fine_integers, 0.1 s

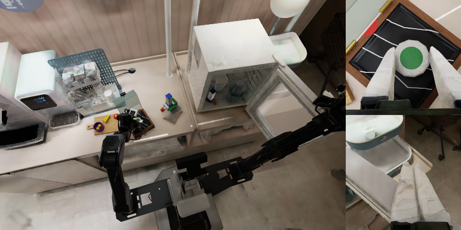R 160 -645 493, 69 -64 -35, -68 -73 1, 0. L 456 179 88, 59 -38 -72, -54 -84 0, 43. Camera -51 93 1136, 41 -12 -90, -28 -96 0
15951,-64516,49336,21279,-8271,14746,0,45620,17868,8814,26168,-7707,10671,4289

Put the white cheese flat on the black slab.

15958,-64532,49315,21284,-8274,14745,0,44978,14995,7331,25960,-7903,10850,3932
